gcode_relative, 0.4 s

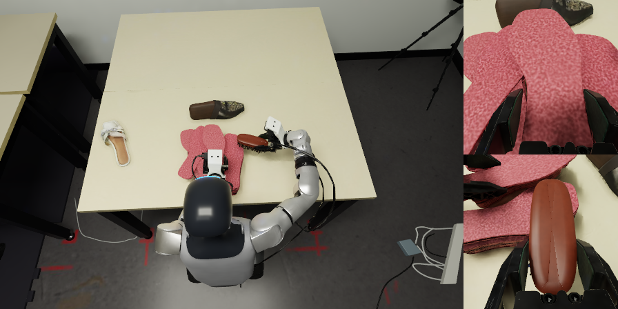R 362 -158 143, 28 79 -55, 94 -35 -2, 43. L 327 4 105, 90 -3 -43, -5 -100 -4, 59. Camera -139 -43 1031, 46 -1 -89, -5 -100 -1

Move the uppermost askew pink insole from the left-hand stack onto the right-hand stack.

T1 G91 G1 X-3.0 Y14.4 Z1.3 A1.0 B-0.3 C3.1 S0.0
T2 G91 G1 X-6.3 Y-19.0 Z-1.7 A1.3 B0.5 C-2.9 S44.6
